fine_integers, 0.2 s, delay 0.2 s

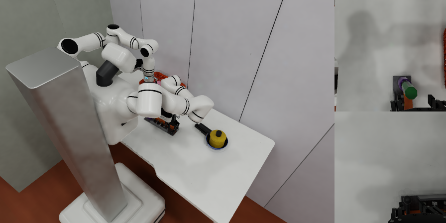R 257 -139 63, 0 0 -100, -3 100 0, 36. L 284 53 174, 1 9 -100, 100 0 1, 55. Camera -392 -618 1027, 55 43 -72, 62 -79 0
25657,-13939,6350,444,-31412,18,3586,28391,5303,17365,-21827,-21803,-1051,5518

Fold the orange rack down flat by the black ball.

done
